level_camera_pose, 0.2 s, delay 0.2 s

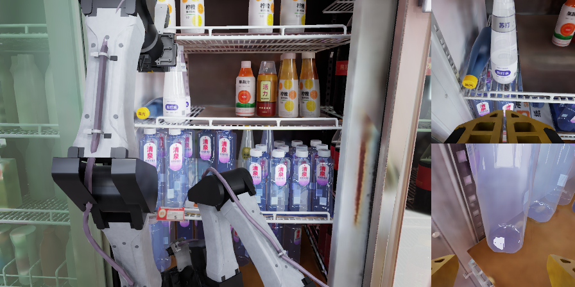R -131 560 765, -66 33 68, 72 1 69, 70. L -119 -17 648, 3 34 94, 100 0 -4, 0. Camera 651, 0 22 97, 100 0 0
R467640441434533568572501569070 L470496412503534594600500496000

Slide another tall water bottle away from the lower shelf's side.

R466639443434530569572500569070
